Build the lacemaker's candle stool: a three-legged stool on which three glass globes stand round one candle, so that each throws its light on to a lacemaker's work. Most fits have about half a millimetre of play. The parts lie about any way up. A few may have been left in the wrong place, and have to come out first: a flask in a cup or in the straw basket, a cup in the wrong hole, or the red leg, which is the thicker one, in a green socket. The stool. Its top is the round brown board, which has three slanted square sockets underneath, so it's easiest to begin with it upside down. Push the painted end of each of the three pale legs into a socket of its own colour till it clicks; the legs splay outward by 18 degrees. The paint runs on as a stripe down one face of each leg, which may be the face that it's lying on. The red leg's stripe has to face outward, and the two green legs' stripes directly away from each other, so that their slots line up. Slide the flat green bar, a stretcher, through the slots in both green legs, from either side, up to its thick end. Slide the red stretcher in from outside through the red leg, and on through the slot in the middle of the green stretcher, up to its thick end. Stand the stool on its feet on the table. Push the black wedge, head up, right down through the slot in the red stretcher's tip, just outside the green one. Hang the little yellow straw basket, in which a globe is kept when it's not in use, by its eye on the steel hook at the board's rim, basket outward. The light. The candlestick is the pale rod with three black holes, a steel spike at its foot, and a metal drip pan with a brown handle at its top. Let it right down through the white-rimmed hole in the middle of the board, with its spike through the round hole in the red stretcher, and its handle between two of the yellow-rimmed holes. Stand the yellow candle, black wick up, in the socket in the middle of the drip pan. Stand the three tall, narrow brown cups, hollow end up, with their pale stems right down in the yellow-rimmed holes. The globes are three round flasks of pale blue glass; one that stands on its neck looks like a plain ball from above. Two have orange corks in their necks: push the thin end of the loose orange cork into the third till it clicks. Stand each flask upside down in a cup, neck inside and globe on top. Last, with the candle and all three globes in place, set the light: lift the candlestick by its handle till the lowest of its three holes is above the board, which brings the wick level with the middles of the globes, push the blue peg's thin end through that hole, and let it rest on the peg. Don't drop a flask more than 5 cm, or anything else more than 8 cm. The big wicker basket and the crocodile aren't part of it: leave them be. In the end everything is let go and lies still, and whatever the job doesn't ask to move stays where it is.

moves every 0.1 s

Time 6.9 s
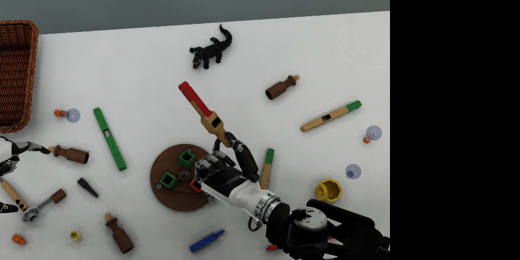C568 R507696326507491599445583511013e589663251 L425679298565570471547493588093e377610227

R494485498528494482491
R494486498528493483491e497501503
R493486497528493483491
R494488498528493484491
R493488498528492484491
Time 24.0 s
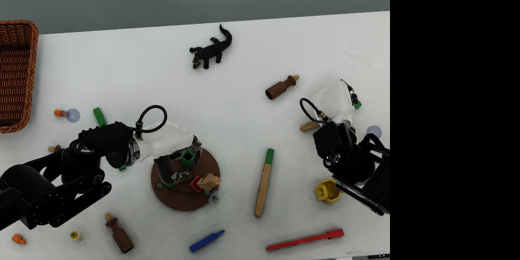C568 R574730351512599506462499592030e587646273 L492711313552573456560505580026e409643266

R501504501500499500482
R500503501500499501482
R500502501499500500488
R501501501499500500495
R499500501500499500489
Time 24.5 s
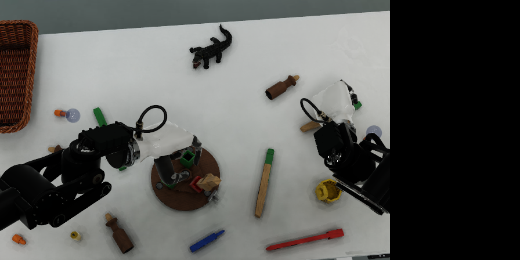C568 R574731351512599506461499592014e587647273 L492711313552573456560505580026e409643266

R500500501500500500491
R500500500500500500491
R500500500500500500491
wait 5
R500492500 L489496501500498499500
R500485500 L479491502499496498500
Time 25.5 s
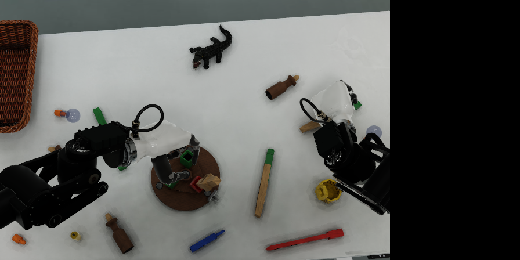C568 R573729351512599505461500592013e588645273 L490709314554572457559504581026e406642264

R490476497498499503491 L461486503499492497500
R480473492495498506491 L450482502499490496500
R463476487491497511491 L440481503499489496500
R450482482488496514491 L438480503499489496500
R442484479487494515491e501496502 L437480504499488496500
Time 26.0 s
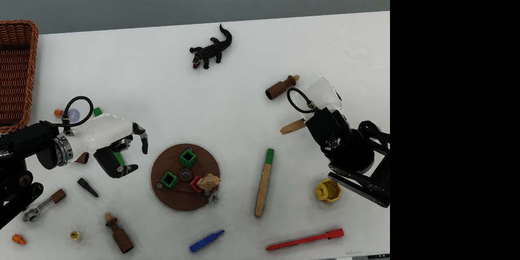C568 R556719343495599489456507589013e592638274 L465698315567566466544501590026e390634253

R442485478486494515491e497500502 L437480503498488496500
R441487476485495516491 L439480503498488497500
R439487477486494516491 L441481502499489497500
R439486478487494515491 L455486501499492498500
R440486477486494515491 L465492501499493499500
